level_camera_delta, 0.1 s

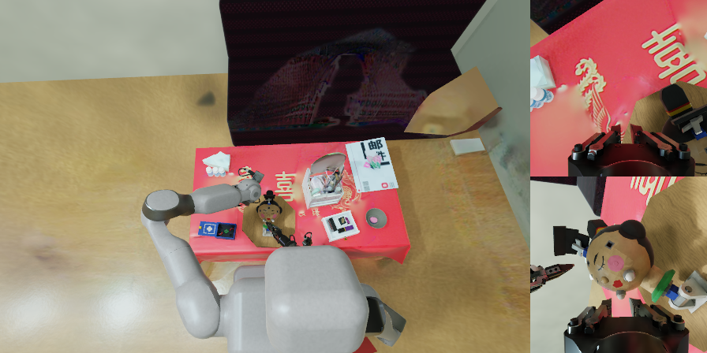R -13 1335 340, -60 39 70, 23 92 -32, 24. L -86 1288 491, -1 94 33, 87 17 -45, 13. Camera 1491, -2 91 41, 100 2 0

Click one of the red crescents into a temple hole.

R494500494499498501499 L481511485499512502499
